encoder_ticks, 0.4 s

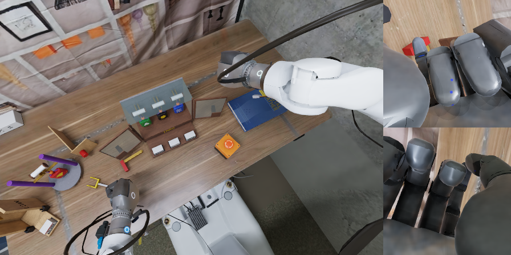R joints -6 -67 -38 -122 -55 30 61, 593 -277 305, 41 -65 -64, -84 -54 0, 0, tips -37 -156 230, -40 -161 231, -11 -127 172, 11 -127 167, 23 -134 139. L joints 66 49 9 -132 101 -36 -35, 476 260 99, 56 67 -49, 76 -65 -4, 46, tips -76 137 221, -77 197 222, -32 148 128, -13 151 125, 2 166 111. Camera 351 12 776, 29 -16 -94, -47 -88 0
1980,1286,1610,659,1427,2391,2743,0,-37,-156,230,-40,-161,231,-11,-127,172,11,-127,167,23,-134,139,2798,2604,2151,547,3202,1633,1644,46,-76,137,221,-77,197,222,-32,148,128,-13,151,125,2,166,111

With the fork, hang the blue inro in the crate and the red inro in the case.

1980,1286,1610,659,1427,2391,2743,0,-37,-155,231,-40,-161,231,-11,-127,172,11,-127,167,23,-134,139,2793,2590,2193,536,3232,1630,1616,45,-76,137,221,-77,197,222,-32,148,128,-13,151,125,2,166,111
